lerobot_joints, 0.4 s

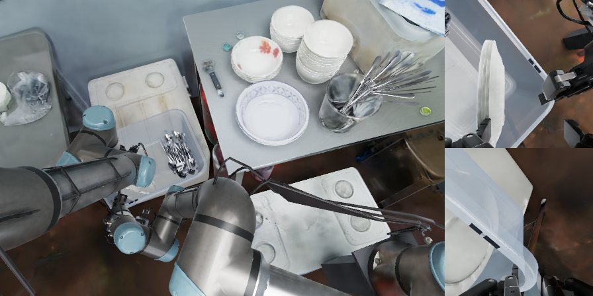R joints 141 -5 68 -192 -104 -9, 472 302 -272, 57 33 -75, -73 62 -29, 25. L joints 57 -40 102 -137 -83 -86, 540 253 -178, -16 25 -96, -77 57 27, 88. Camera 148 -4 756, 37 -13 -92, -32 -95 0
{"right_j1.pos": 141.3, "right_j2.pos": -4.7, "right_j3.pos": 67.6, "right_j4.pos": -191.9, "right_j5.pos": -104.4, "right_j6.pos": -9.3, "right_grip.pos": 29, "left_j1.pos": 57.4, "left_j2.pos": -39.8, "left_j3.pos": 102.3, "left_j4.pos": -137.0, "left_j5.pos": -82.9, "left_j6.pos": -85.9, "left_grip.pos": 100}

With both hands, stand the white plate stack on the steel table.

{"right_j1.pos": 141.2, "right_j2.pos": -4.7, "right_j3.pos": 67.7, "right_j4.pos": -192.0, "right_j5.pos": -104.5, "right_j6.pos": -9.2, "right_grip.pos": 1, "left_j1.pos": 57.4, "left_j2.pos": -39.9, "left_j3.pos": 102.2, "left_j4.pos": -136.4, "left_j5.pos": -83.0, "left_j6.pos": -85.8, "left_grip.pos": 100}
